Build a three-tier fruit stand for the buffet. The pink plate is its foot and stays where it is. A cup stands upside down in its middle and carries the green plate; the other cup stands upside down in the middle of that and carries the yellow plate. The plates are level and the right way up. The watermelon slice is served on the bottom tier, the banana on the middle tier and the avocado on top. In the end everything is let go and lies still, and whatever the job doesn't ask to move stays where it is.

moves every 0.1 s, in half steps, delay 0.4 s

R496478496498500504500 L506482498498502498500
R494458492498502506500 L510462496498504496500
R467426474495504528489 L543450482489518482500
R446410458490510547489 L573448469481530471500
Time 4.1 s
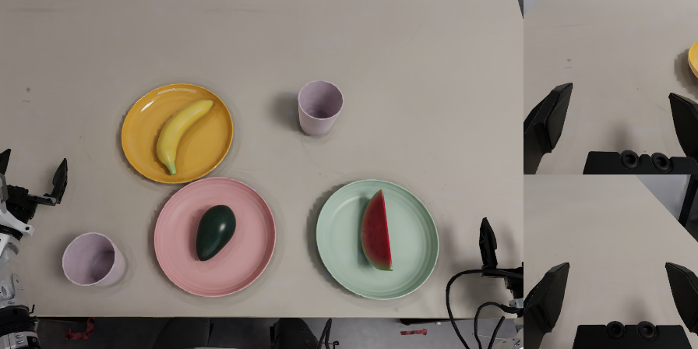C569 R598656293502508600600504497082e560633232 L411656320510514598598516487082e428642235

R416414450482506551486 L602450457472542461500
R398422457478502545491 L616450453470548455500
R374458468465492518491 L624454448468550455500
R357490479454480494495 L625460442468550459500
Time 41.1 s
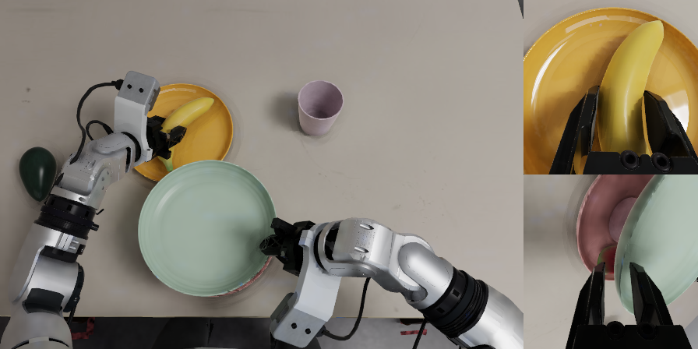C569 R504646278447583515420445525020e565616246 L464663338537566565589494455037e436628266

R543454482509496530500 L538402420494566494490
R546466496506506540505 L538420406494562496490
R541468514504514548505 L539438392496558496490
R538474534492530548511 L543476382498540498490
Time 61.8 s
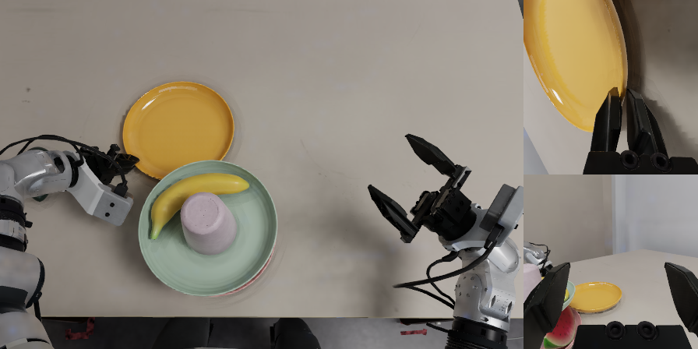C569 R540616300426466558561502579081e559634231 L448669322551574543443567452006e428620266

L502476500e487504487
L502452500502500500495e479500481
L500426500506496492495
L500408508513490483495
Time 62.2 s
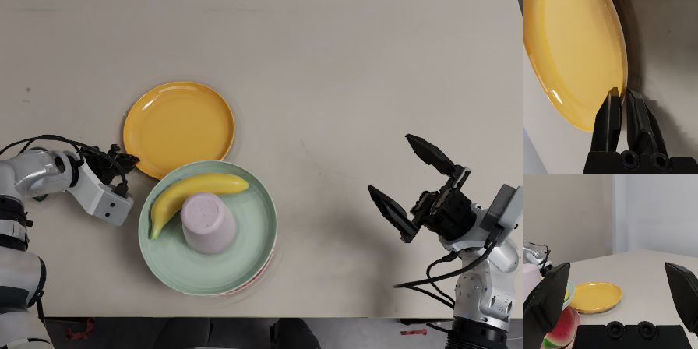C569 R540616300426466558561502579081e559634231 L448669322551574543443567452006e428620265

L490396502520476467495
L480388497528464455495
L474378495534458448495
L476368499538456446495
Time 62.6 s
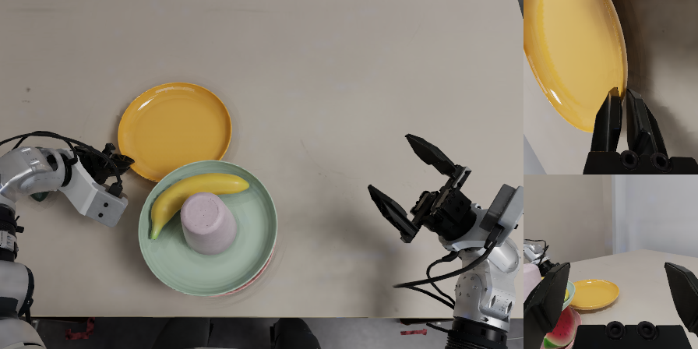C569 R540616300426466558561502579081e559634231 L447664320550576541442565450006e424621261

L485364481536466454495
L496362460530476463495
L529368433521500485495e480466419
L552376415514520503495e487462433
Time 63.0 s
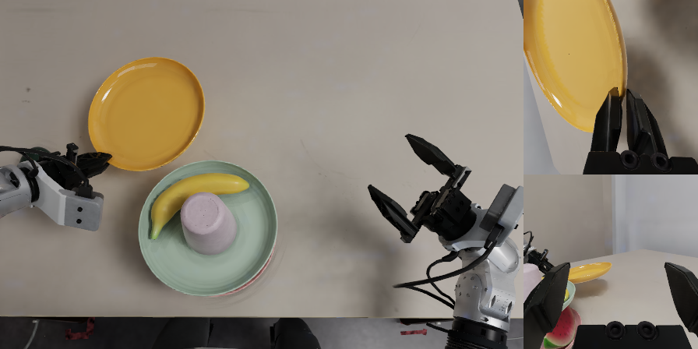C569 R540616300426466558561502579081e559634231 L441651316554560559469579447006e416621247

L571394401505538524495
L579412392498548534495
L585430390494554540495
L585444390490554543495
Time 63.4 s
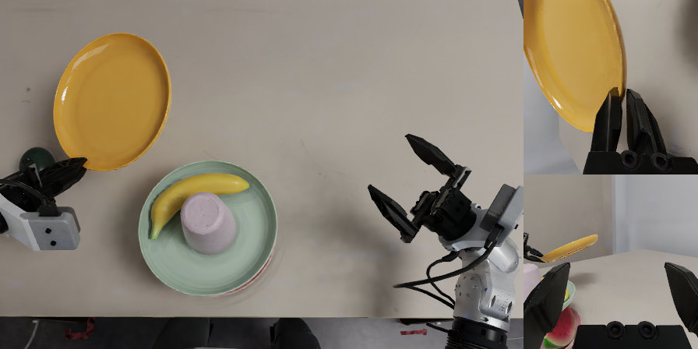C569 R540616300426466558561502579081e559634231 L442635306555546570488587452006e411617231

L570460409490546539495
L555472425489536531495
L528484461493518514495
L511490485496506504495
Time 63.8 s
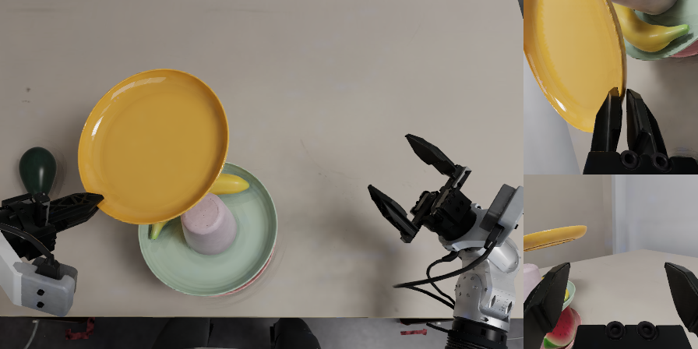C569 R540616300426466558561502579081e559634231 L455622287562561550456579457006e410609226

L500494500
L500494502
L498494504
L498494504
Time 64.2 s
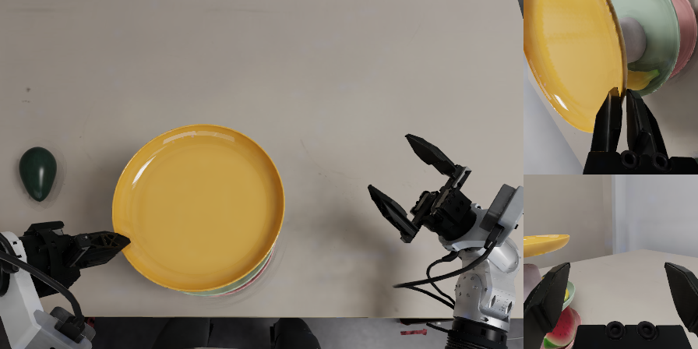C569 R540616300426466558561502579081e559634231 L464618275559574533434567466006e410602229

L498496504
hold
hold
hold
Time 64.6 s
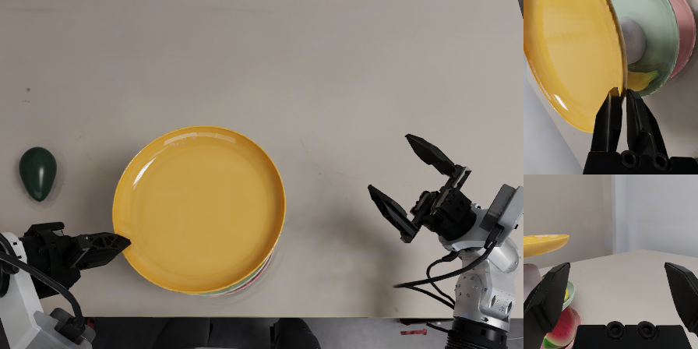C569 R540616300426466558561502579081e559634231 L465618275558574533434567465006e410602229

hold
hold
hold
L500516504498498504495
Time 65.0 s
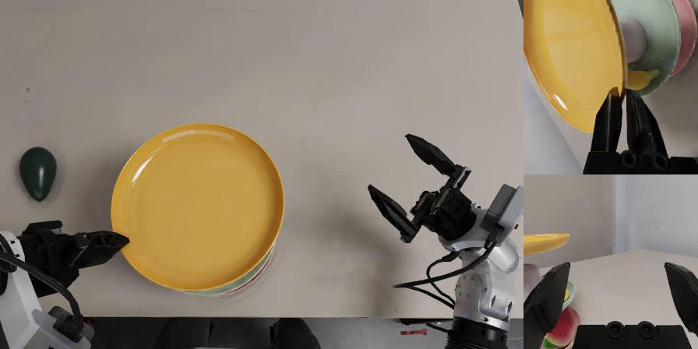C569 R540616300426466558561502579081e559634231 L464617275559574533435567465006e410601229

L500534508494498508495
L498548508494498508495
L498550504
L498532500
L498516498
L500506498
L500504498
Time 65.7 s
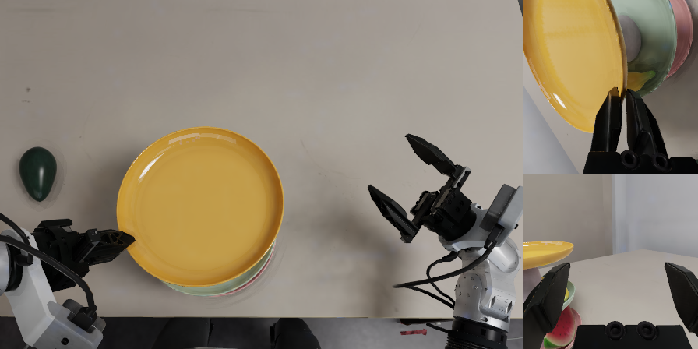C569 R540616300426466558561502579081e559634231 L464622276556576532434565462006e410600229

L500504498
L500504498
L500504498
hold
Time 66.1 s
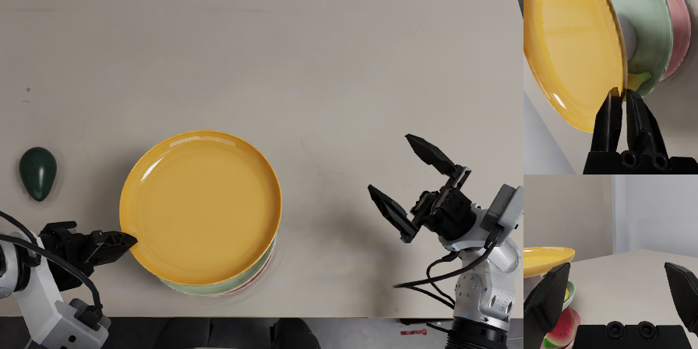C569 R540616300426466558561502579081e559634231 L464625277556576532434565461006e410601229

hold
hold
hold
L500500500500502500517
L498500500500502500517
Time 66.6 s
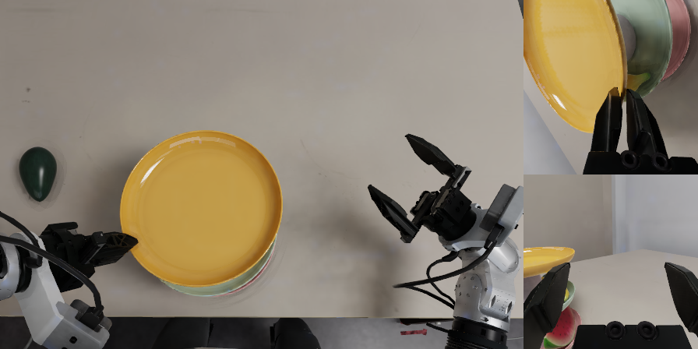C569 R540616300426466558561502579081e559634231 L464625277556576532434564462006e410601229

L498500500500500500513
hold
hold
hold
hold
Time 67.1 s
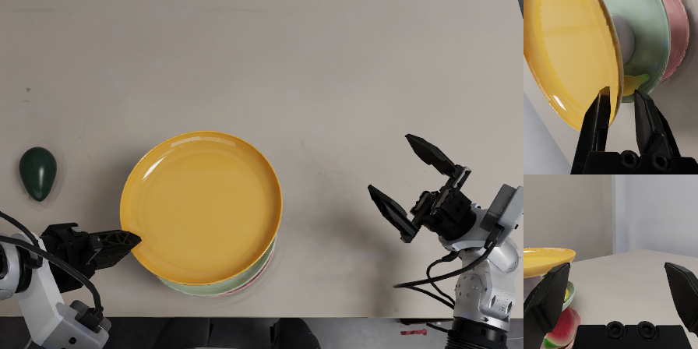C569 R540616300426466558561502579081e559634231 L464625276556577531433564462020e410601229

L484484501
L468470499502500498500
L452462500506500490500
L444462499507502486500
L440476507511498477500
L443488515513492471500
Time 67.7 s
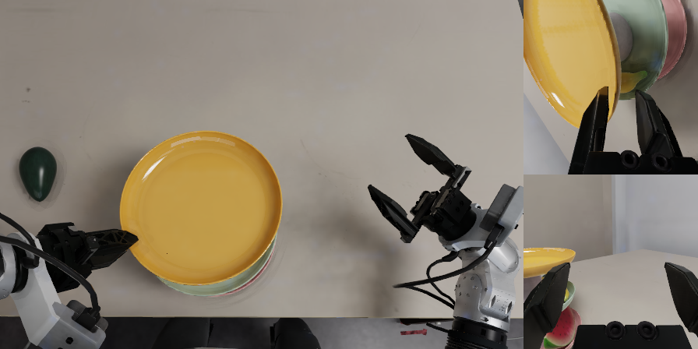C569 R540616300426466558561502579081e559634231 L462624276555577532433564462022e410602228

L454506538508476466512
L463520556500464464512e504524490
L471528571494452464517e504518494
L476532577490446462511
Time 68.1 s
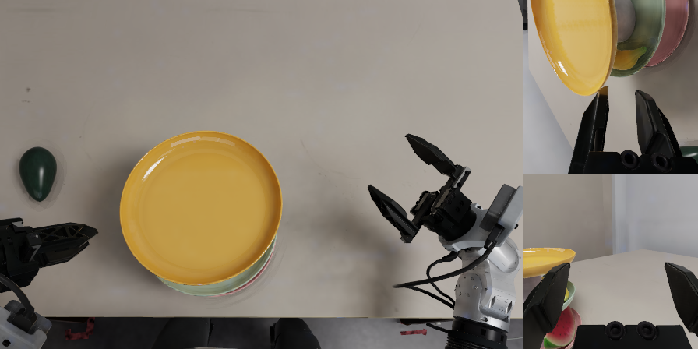C569 R540616300426466558561502579081e559634231 L453619277562569537441572464022e410608225

L480532583488440461516
L484534585486438461512
L480540577484438461515
L473544569482438459510
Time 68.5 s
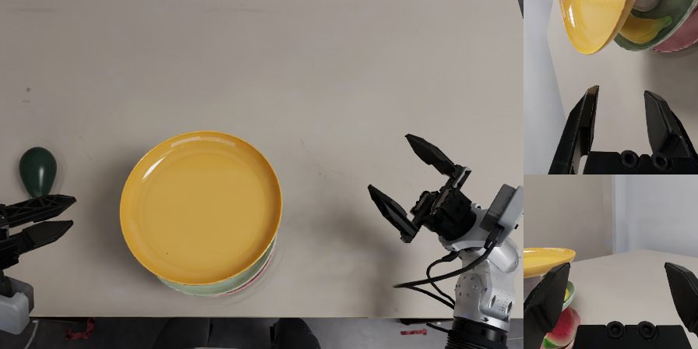C569 R540616300426466558561502579081e559634231 L446622287565554553468583455040e411613223

L463546556480438457511
L456548548478438455507
L452550536476440453508
L447550530476440451505
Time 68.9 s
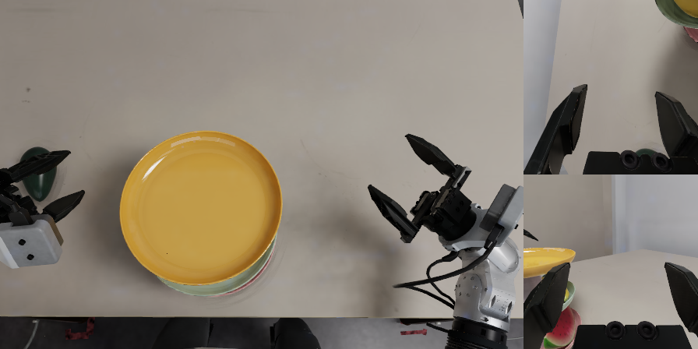C569 R540616300426466558561502579081e559634231 L442627302553544572509582443059e412617224

L443552521474442449506
L437554517474442449500
L432554511474442449500
L430556507474442449500
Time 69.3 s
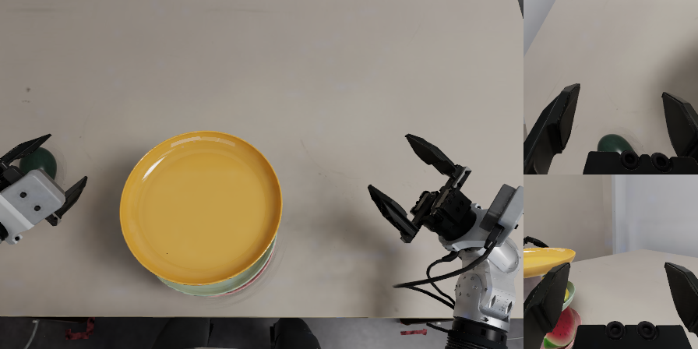C569 R540616300426466558561502579081e559634231 L433636310535542584552566446071e413622226

L430554501476444449500
L428550499478446449500
L438540497482456459500
L448532496484464467500
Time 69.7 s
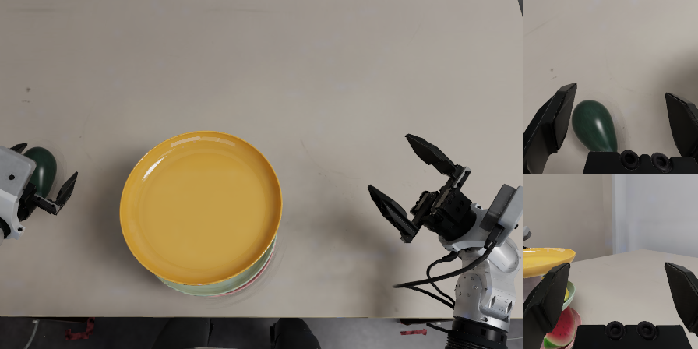C569 R540616300426466558561502579081e559634231 L422646313518547586585536463075e416628228

L470514497491480482500
L488500501498492492500
L500492502
L502488504
